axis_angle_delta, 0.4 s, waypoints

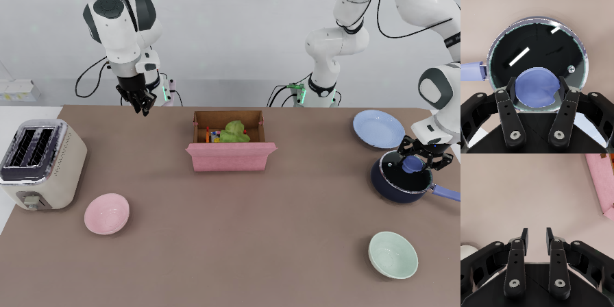R 385 -313 202, 1 -1 -100, 44 90 -1, 28. L 533 567 120, -1 1 -100, -56 -83 0, 62. Camera 1052 -32 900, -58 1 -81, 0 100 2

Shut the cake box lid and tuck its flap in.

right position: 0.0 0.0 0.0; gripper: 2.8
left position: -0.1 0.0 0.0; rotation: -0.59 -0.57 -0.57 0.8; gripper: 8.0
